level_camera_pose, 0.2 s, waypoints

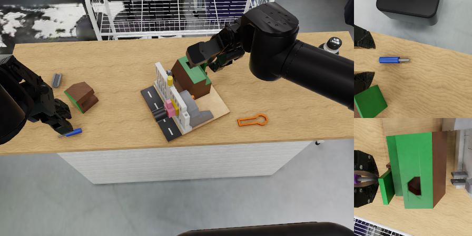R 105 664 528, -18 92 35, -40 -39 83, 7. L -295 666 320, 20 98 6, -31 0 95, 35. Camera 827, 0 89 45, 100 0 0
R526666382482592535460461583007 L426666330520598506469500595035

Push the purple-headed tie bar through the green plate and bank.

R524665382485595528459469586000
